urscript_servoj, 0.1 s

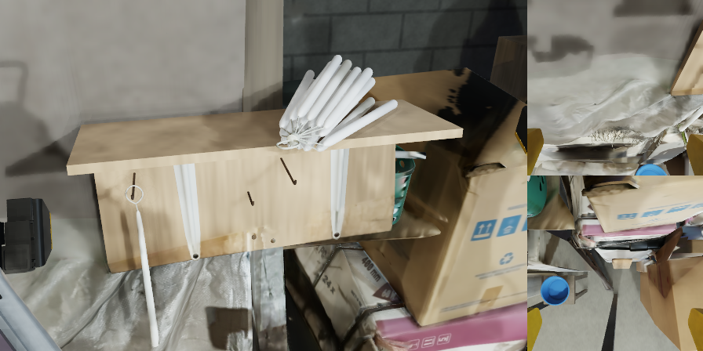R joints -12 77 99 -84 -6 -10, 278 -352 201, 47 2 -88, 0 -100 -2, 94. L joints 40 40 65 -65 34 26, 194 352 201, 84 -2 -54, -3 -100 0, 94. Camera -268 158 478, 88 -17 -45, -19 -98 0
servoj([-0.2175, 1.3503, 1.7193, -1.4610, -0.1081, -0.1789]) # right
rq_move(0) # right
servoj([0.6925, 0.6910, 1.1262, -1.1429, 0.5947, 0.4503]) # left
rq_move(0) # left

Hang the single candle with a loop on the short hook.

servoj([0.6707, 0.6811, 1.1164, -1.1295, 0.5787, 0.4302]) # left
